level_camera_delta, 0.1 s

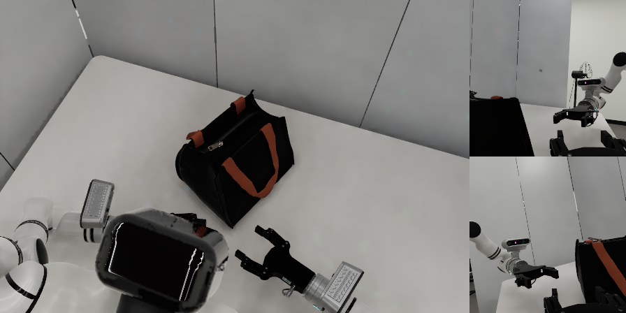R 34 898 332, -80 1 60, 59 14 79, 62. L -75 890 341, 100 1 -9, -9 -6 -99, 62. Camera 1012, 0 86 51, 100 0 0

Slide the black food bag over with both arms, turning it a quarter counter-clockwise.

R502498502500500499460 L498496502500498502482
